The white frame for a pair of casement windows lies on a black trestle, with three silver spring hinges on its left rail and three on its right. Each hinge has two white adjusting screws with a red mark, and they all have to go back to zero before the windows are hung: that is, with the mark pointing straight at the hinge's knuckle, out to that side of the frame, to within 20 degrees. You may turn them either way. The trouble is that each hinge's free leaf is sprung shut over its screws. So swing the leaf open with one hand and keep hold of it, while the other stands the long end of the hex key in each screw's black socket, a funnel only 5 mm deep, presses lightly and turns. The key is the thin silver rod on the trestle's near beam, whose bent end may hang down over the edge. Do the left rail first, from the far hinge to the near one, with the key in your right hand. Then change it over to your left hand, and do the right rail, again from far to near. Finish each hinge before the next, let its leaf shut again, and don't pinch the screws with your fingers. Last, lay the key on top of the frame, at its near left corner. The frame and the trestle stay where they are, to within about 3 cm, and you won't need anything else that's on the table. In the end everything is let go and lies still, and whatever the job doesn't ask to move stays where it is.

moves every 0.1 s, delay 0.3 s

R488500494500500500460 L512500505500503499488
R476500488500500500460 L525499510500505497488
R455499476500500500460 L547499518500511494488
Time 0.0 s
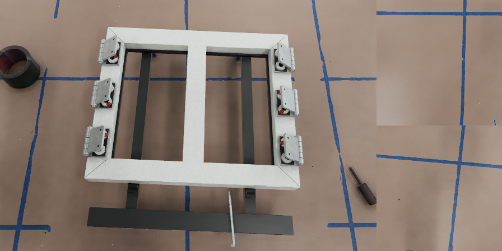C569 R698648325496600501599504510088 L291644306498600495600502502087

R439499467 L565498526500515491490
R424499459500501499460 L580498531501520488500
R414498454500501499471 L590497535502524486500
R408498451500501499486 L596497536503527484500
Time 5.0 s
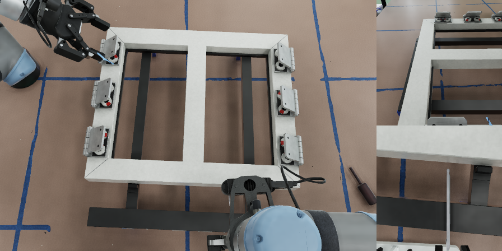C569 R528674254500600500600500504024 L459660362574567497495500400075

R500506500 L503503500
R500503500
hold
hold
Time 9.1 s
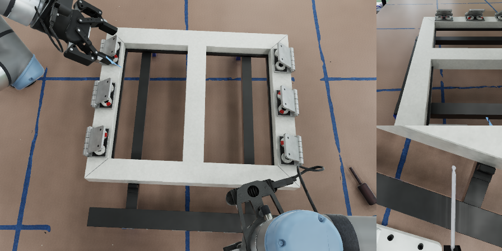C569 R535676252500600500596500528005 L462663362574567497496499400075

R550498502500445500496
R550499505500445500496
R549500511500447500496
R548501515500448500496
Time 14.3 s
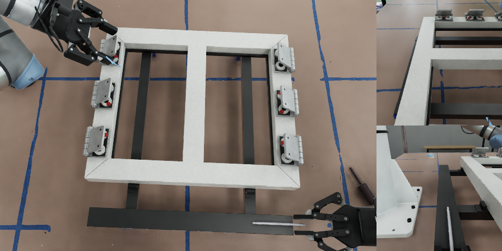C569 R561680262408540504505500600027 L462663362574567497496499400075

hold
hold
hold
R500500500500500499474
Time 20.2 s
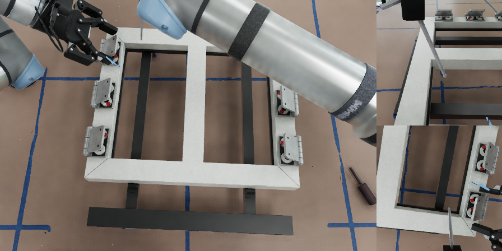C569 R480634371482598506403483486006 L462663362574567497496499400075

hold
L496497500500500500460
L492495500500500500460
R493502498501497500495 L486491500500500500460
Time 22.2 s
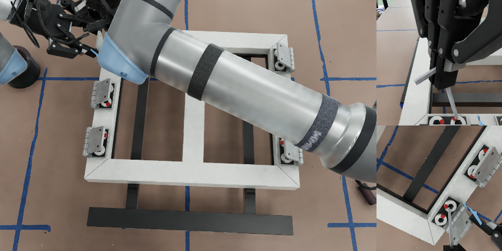C569 R460643364477596515415488449006 L453659362575566497496501400054

R498500499 L496502501
L496502501
L496502501
L496502501
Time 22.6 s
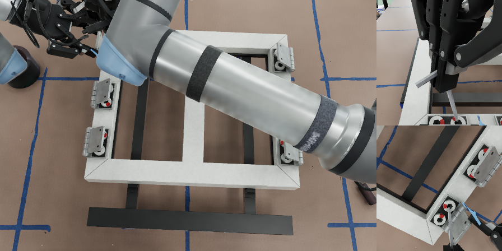C569 R459644364477596515416488448006 L453659362575566497496501400054

L496502501
L496502501
R502500500 L496502501
R502502499 L496502501
R503503499 L496502501
R504505498 L496502501
R504507499 L496502501
R503508499 L496502501
R502509499 L496502501
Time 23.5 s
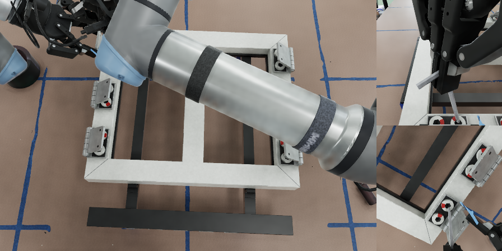C569 R458643363477596515416488448006 L453659362575566497496501400054

R501509499 L496502501
R501510500 L496502501
R501510500 L496502501
R501509500 L496502501
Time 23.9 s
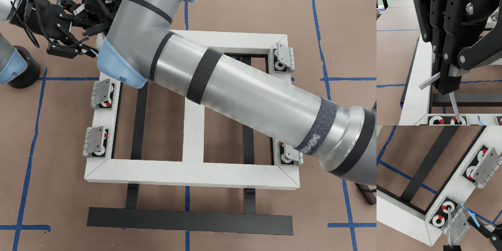C569 R459644363477596515416488448006 L453659362575566497496501400054

R501507500 L496502501
R501507499 L496502501
R502506499 L496502501
R501505499 L496502501
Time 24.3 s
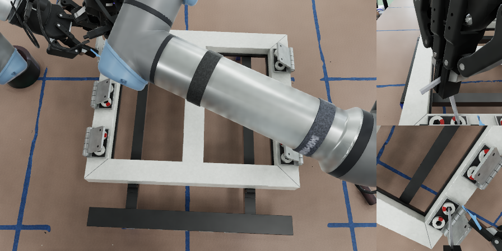C569 R458646363477596515416488448006 L453659362575566497496501400054

R502505499 L496502501
R502505499 L496502501
R502505499 L496502501
R502505499 L496502501
R502504499 L496502501
R502504499 L496502501
R502504499 L496502501
R502504499 L496502501
R504504496498500499495 L496502501
R506504494497500498495 L496502501
R506503493497500498495 L496502501
R507503492497500498495 L496502501
R508504492497500497495 L496502501
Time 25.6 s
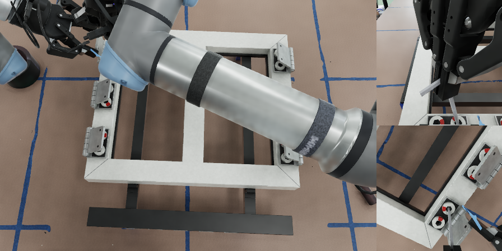C569 R458646363476596515416488448006 L453659362575566497496501400054

R508504492497500497495 L496502501
R508504492497500497495 L496502501
R507504492497500498495 L496502501
R506504494497500498495 L496502501
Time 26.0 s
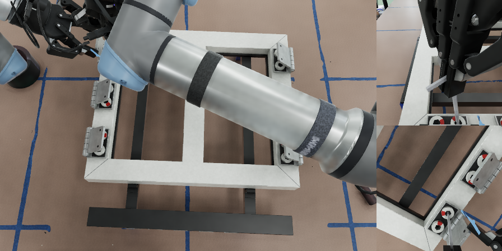C569 R459646361478597513416488448006 L453659362575566497496501400054

R506504494 L496502501
R505504495 L496502501
R506504495498499498495 L496502501
R506504495 L496502501
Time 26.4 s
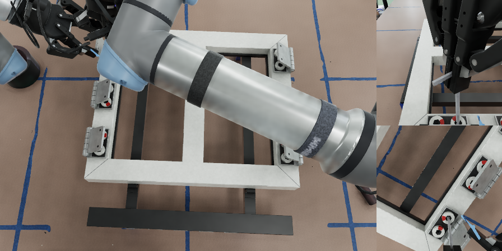C569 R460646360479597511415488448006 L453659362575566497496501400054

R505504495 L496502501
R505504495498500499495 L496502501
R505504495 L496502501
R505504495498500499495 L496502501
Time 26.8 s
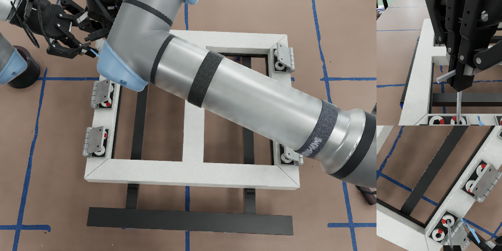C569 R461646359480598510416488448006 L453659362575566497496501400054

R505504495 L496502501
R504504496498500498495 L496502501
R504505496 L496502501
R504505496 L496502501
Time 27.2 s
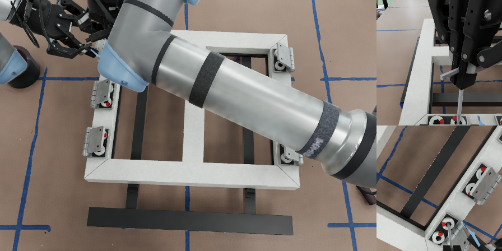C569 R462646358480598509416488448006 L453659362575566497496501400054

R504505496498500498495 L496502501
R504504495 L496502501
R504504495 L496502501
R504504496 L496502501
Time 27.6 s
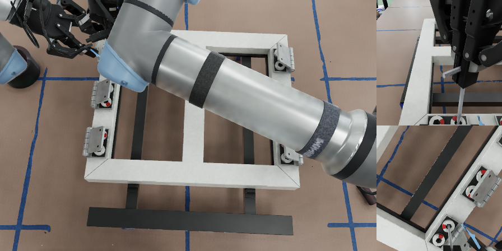C569 R462646357481598508415488448006 L453659362575566497496501400054

R503504497 L496502501
R503504498 L496502501
R502504499 L496502501
R502504499 L496502501
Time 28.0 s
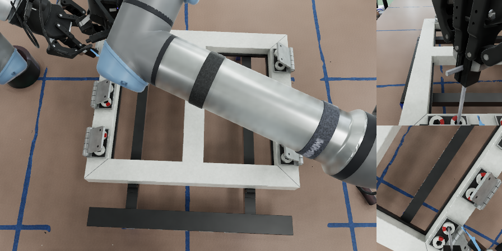C569 R463647356482598507415488448006 L453659362575566497496501400054

R502504499 L496502501
R502504499 L496502501
R502503499 L496502501
R502503499 L496502501
R502503499 L496502501
R502503499 L496502501
R502503499 L496502501
R502503499 L496502501
R502503499 L496502501
R502503500500492499495 L496502501
R501503500502484499495 L496502501
R501502500505464497495 L496502501
R502502500509447496495 L496502501
R502502500511433496495 L496502501
R502502500513425495495 L496502501
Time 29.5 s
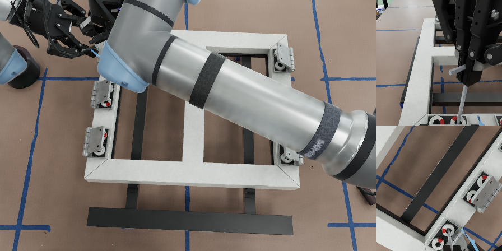C569 R463647356482598506419489443006 L453659362575566497496501400054

R501501500514420495495 L496502501
R501501500515418495495 L496502501
R500501499515417495495 L496502501
R500501499515416495495 L496502501
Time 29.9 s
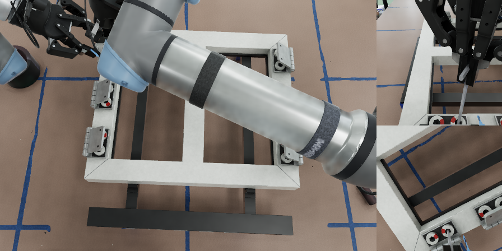C569 R463647356482598506449496414006 L453659362575566497496501400054

R500501499515416495495 L496502501
R500501499515416495495 L496502501
R500501499515415495495 L496502501
R500501499515415495495 L496502501
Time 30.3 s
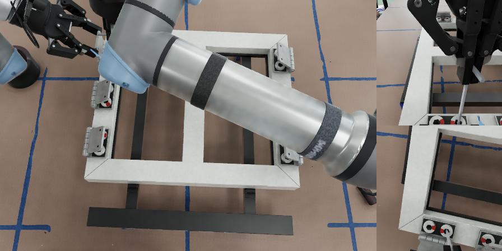C569 R463647356483598506524510403006 L453659362575566497496501400054

R500501499515415495495 L496502501
R500501499515414495495 L496502501
R500501500511434496495 L496502501
R500501500508454497495 L496502501
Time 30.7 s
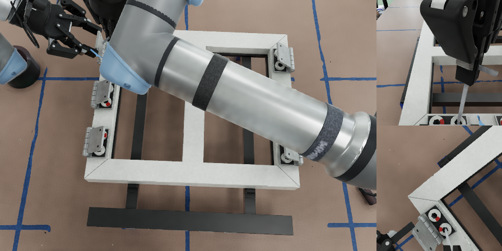C569 R463647356482598506580518443006 L453659362575566497496501400054

R501501500504473498495 L496502501
R501501501502486499495 L496502501
R501501501501494499495 L496502501
L496502501
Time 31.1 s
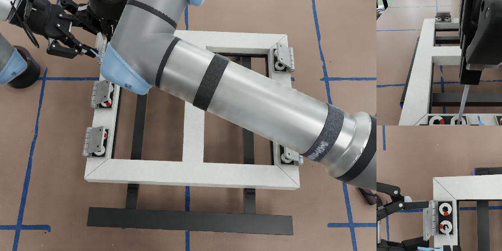C569 R463647356482598506598518494006 L453659362575566497496501400054

L496502501
L496502501
L496502501
L496502501
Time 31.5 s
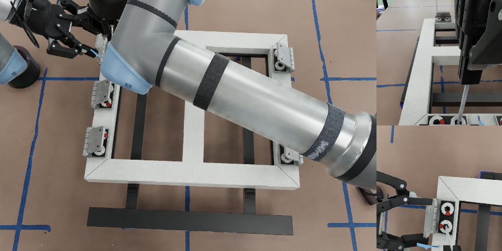C569 R463647356482598506598517506006 L453659362575566497496501400054

L496502501
L496502501
R502495500 L496502501
R503489500 L496502501
R503488504499507501495 L496502501
R502488510498514502495 L496502501
R501491519496526503495 L496502501
R499495526494536503495 L496502501
R497497527494537503495 L496502501
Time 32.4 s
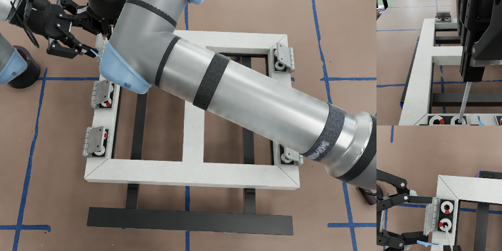C569 R463646355483598505598517506006 L453659362575566497496501400054

R496498525495534502495 L496502501
R497498519497524502495 L496502501
R498498513498515501495 L496502501
R498497509499508501495 L496502501
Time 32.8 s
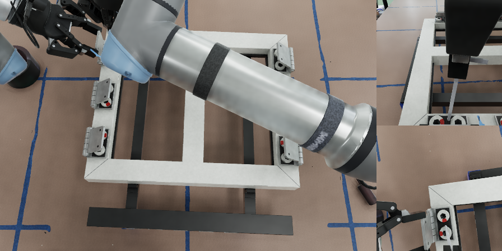C569 R464645360482598505596518479006 L453659362575566497496501400054

R499496506500504501495 L496502501
R499496504 L496502501
R499496503 L496502501
R499496503 L496502501
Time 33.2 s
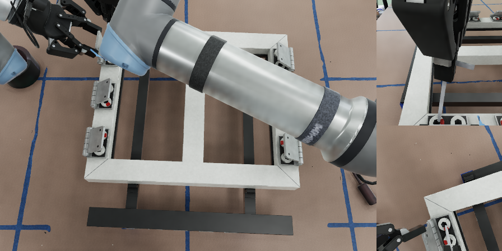C569 R463645363483598506592518464006 L453659362575566497496501400054

R499497502 L496502501
R499497501 L496502501
L496502501
L496502501
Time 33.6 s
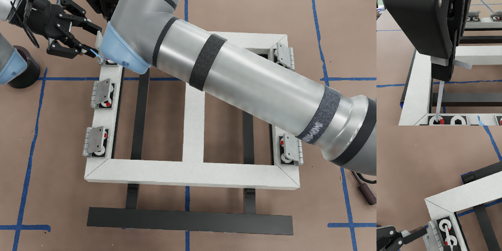C569 R463645364482598506591519463006 L453659362575566497496501400054

L496502501
L496502501
L496502501
L496502501
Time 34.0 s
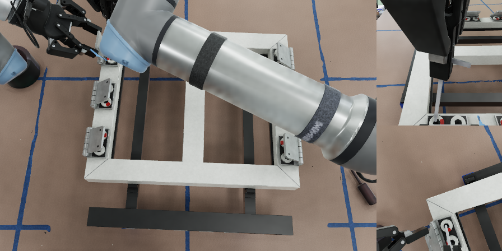C569 R463644364482598506591519463006 L453659362575566497496501400054

R501503499 L496502501
R500505498 L496502501
R500506498 L496502501
R500508498 L496502501
R500509497 L496502501
R501509498 L496502501
R501510498 L496502501
R501511499 L496502501
R500511499 L496502501
R500511499 L496502501
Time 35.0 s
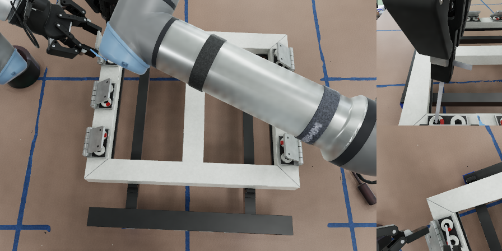C569 R463645364482598507591520463006 L453659362575566497496501400054

R500510499 L496502501
R500508500 L496502501
R500507501 L496502501
R500507501 L496502501
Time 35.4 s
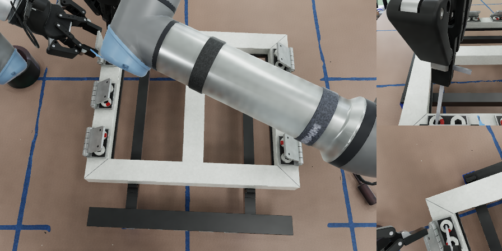C569 R463647364482598507591520463006 L453659362575566497496501400054

R501507501 L496502501
R502506501 L496502501
R503506500498508499495 L496502501
R503506500496516500495 L496502501
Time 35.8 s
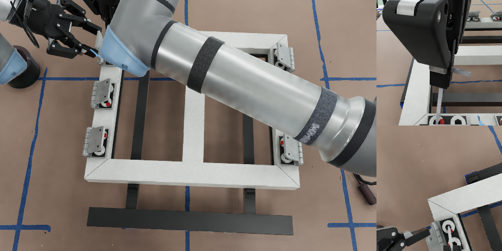C569 R462647364481598507591520463006 L453659362575566497496501400054

R504506500493534501495 L496502501
R504505499490550502495 L496502501
R504505499487563503495 L496502501
R503505499486570504495 L496502501
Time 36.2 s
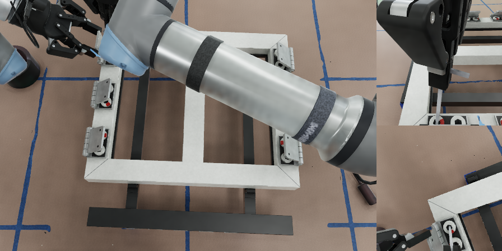C569 R461647365481598507589520458006 L453659362575566497496501400054

R503505499485575504495 L496502501
R503504499485576505495 L496502501
R502504499485577505495 L496502501
R502504499485578505495 L496502501
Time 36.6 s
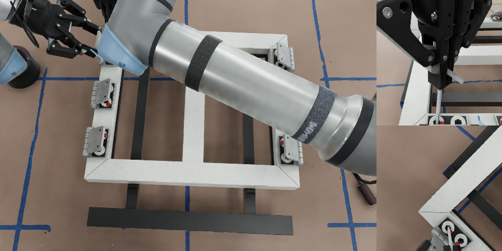C569 R462647365482598507559516421006 L453659362575566497496501400054

R502504499485578505495 L496502501
R502504499485578504495 L496502501
R502504499489559503495 L496502501
R502504499492541502495 L496502501
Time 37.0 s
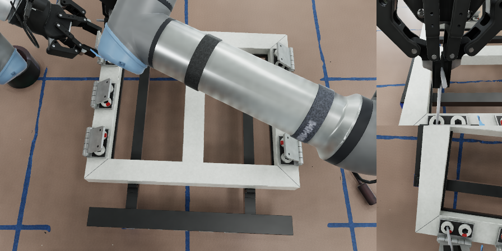C569 R462647365481598506499506400006 L453659362575566497496501400054

R502503500495523501495 L496502501
R502503500497512500495 L496502501
R502503500499506500495 L496502501
R502503500 L496502501
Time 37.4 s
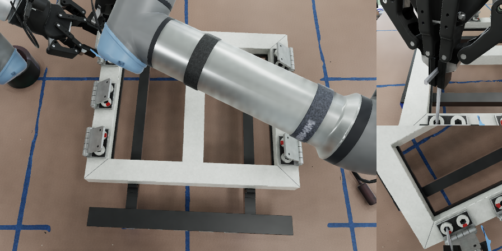C569 R462647364482598506452497413006 L453659362575566497496501400054

R502503499 L496502501
R502503499 L496502501
R502504499 L496502501
R501504499 L496502501
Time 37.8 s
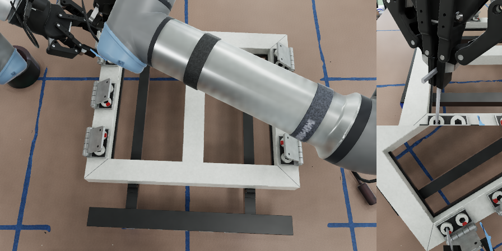C569 R462647365482598506443495418006 L453659362575566497496501400054

R501504499 L496502501
R501503499 L496502501
R502498499 L496502501
R503492498 L496502501
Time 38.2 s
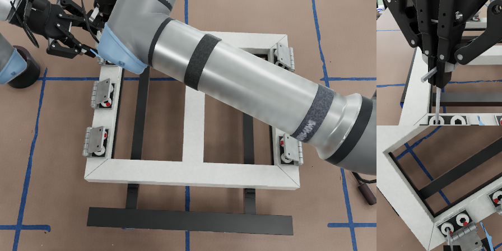C569 R463647365482598507443495418005 L453659362575566497496501400054

R508486498499501500495 L496502501
R512480499499503500495 L496502501
R520472496498505500495 L500502501
R528468494498508500495 L503502501499500501490
R532470484498509501495 L509503501
R535472476498510501495 L516503501
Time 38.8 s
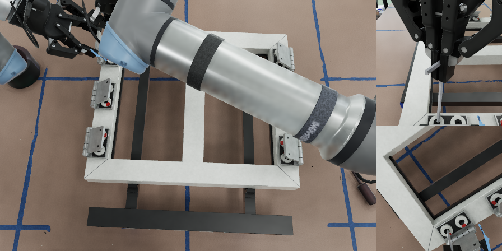C569 R464645364482598506442495419005 L453659362575566497496501400054

R535477469498511501495 L521506500
R535480464498511501495 L525509498
R530484467498510501495 L522511499
R525487470498508500495 L518511499
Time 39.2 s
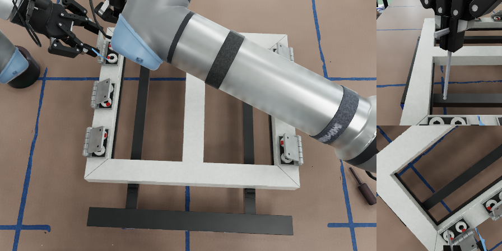C569 R471638360482598506436493423005 L454659363574567497496500400054

R517492479498505500495 L513509499
R510494487499503500495 L508506499
R505496493 L505504499
R502497496 L503502499
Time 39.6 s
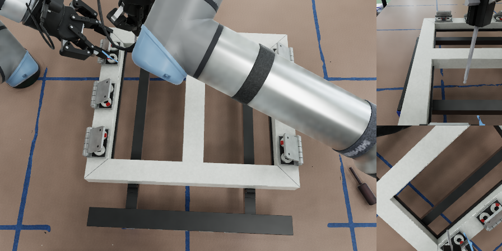C569 R479634352482598506430492429005 L459661362574567497496500400054

R501498498 L502501499
L502501500
hold
hold
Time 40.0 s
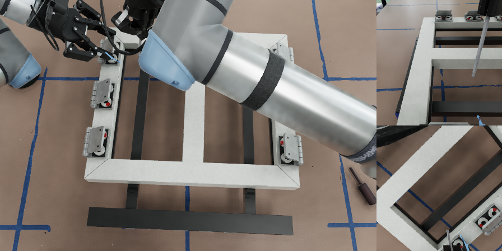C569 R481634350483598505429491431005 L460662362574567497496500400054

hold
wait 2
R499500498 L501501499500500500522
R499500494 L501501499500500500522
R498500488 L491491500500500500522
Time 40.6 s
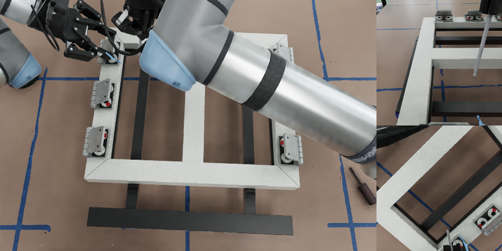C569 R481633350482598506429491431005 L460663362574567497496500400054

R498500483 L480482500500500500522
R499500479 L473476495500500500515
R499500476 L468472491
R499500475 L474478466
